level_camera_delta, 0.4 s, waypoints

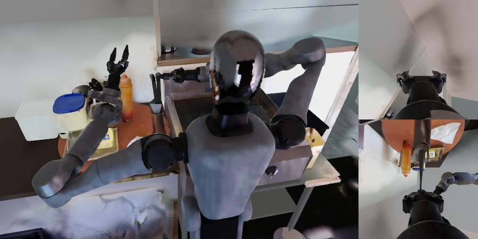R -93 588 1082, -99 10 7, -7 5 -100, 3. L -241 428 1049, 20 -76 62, 64 -38 -67, 101. Camera 881, 0 61 79, 100 0 0

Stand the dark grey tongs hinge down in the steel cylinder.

R509618500500500499497 L500500500500500500501
